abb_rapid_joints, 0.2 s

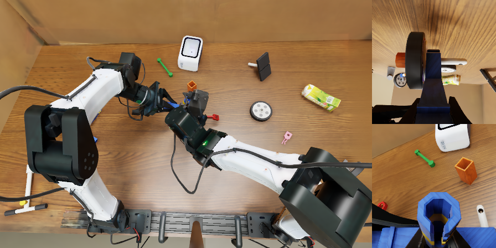R joints 51 100 54 7 30 52, 352 50 145, 83 22 -52, -2 -91 -42, 20. L joints -5 112 80 -54 48 -101, 359 88 134, -3 -75 -66, 100 1 -6, 21. Camera 42 6 748, 38 5 -92, 2 -100 -5
T_ROB_R: MoveAbsJ [51.4,99.7,53.8,6.5,30.4,52.5], vmax, fine, tool0;
T_ROB_R: g_MoveTo 20.4;
T_ROB_L: MoveAbsJ [-5.4,111.8,80.3,-54.3,47.7,-100.5], vmax, fine, tool0;
T_ROB_L: g_MoveTo 21.0;

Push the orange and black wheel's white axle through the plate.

T_ROB_R: g_MoveTo 33.5;
T_ROB_L: MoveAbsJ [-5.4,111.7,80.2,-54.3,47.7,-100.6], vmax, fine, tool0;
T_ROB_L: g_MoveTo 0.0;
